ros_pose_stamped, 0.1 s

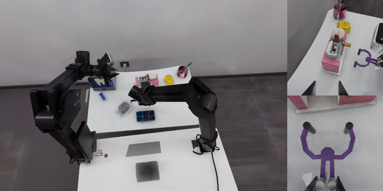R 290 -30 87, 44 -5 -89, -5 -100 4, 20. L 399 123 241, 26 -80 -54, -95 -32 1, 24. Camera -115 12 931, 46 -3 -89, -10 -100 -2
right_pose: {position: {x: 0.2899, y: -0.0298, z: 0.0869}, orientation: {x: 0.973, y: -0.018, z: 0.229, w: 0.023}}
right_gripper: {position: 0.0202}
left_pose: {position: {x: 0.3991, y: 0.1225, z: 0.2413}, orientation: {x: 0.712, y: -0.511, z: 0.389, w: 0.283}}
left_gripper: {position: 0.0238}

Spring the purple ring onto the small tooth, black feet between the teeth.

right_pose: {position: {x: 0.2960, y: -0.0396, z: 0.1362}, orientation: {x: 0.977, y: 0.062, z: 0.201, w: 0.031}}
right_gripper: {position: 0.0000}
left_gripper: {position: 0.0247}
